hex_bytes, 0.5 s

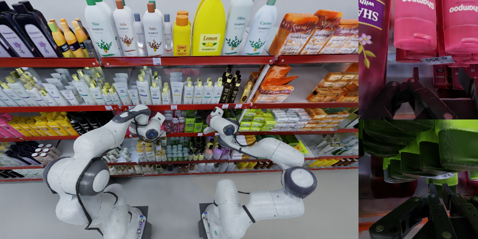R 159 760 754, -36 41 84, -92 1 -40, 14. L -179 809 740, -9 51 85, -99 1 -11, 60. Camera 1276, 1 75 66, 100 -1 0

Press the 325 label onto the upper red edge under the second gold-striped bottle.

8087FB7EF8078037F6D658007FC805800800800530
